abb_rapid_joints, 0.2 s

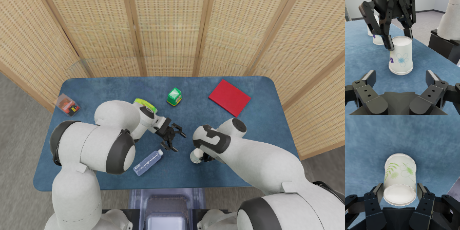R joints 18 -6 -14 -162 35 147 4, 339 -180 88, -8 33 -94, -97 -24 0, 56. L joints -17 31 0 -123 -68 107 108, 390 -80 81, -45 -79 -42, -87 49 1, 85. Camera 78 -19 1041, 45 -1 -89, 0 -100 2
T_ROB_R: MoveAbsJ [18.5,-6.1,-14.3,-161.6,35.2,147.2,4.1], vmax, fine, tool0;
T_ROB_R: g_MoveTo 56.5;
T_ROB_L: MoveAbsJ [-17.5,30.6,0.3,-123.3,-67.7,106.8,107.9], vmax, fine, tool0;
T_ROB_L: g_MoveTo 85.0;

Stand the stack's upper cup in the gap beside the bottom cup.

T_ROB_R: MoveAbsJ [18.6,-5.0,-14.4,-161.2,36.2,147.4,3.1], vmax, fine, tool0;
T_ROB_R: g_MoveTo 54.2;
